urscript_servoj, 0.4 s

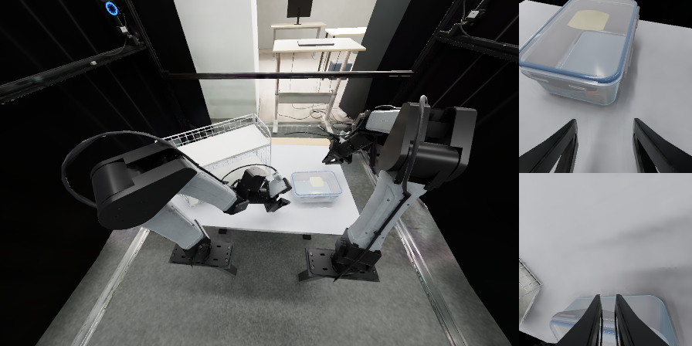R joints -14 113 84 -57 -28 6, 392 -244 84, 18 44 -88, -27 -84 -47, 14. L joints -43 89 20 35 22 14, 211 -54 57, 31 -80 -52, -93 -36 0, 50. Camera -90 7 570, 63 7 -77, 8 -100 -3
servoj([-0.2364, 1.9685, 1.4671, -0.9886, -0.4806, 0.1082]) # right
rq_move(218) # right
servoj([-0.7518, 1.5456, 0.3408, 0.6145, 0.3793, 0.2384]) # left
rq_move(124) # left

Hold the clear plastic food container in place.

servoj([-0.2733, 1.8824, 1.1790, -0.8191, -0.4775, 0.1696]) # right
rq_move(125) # left
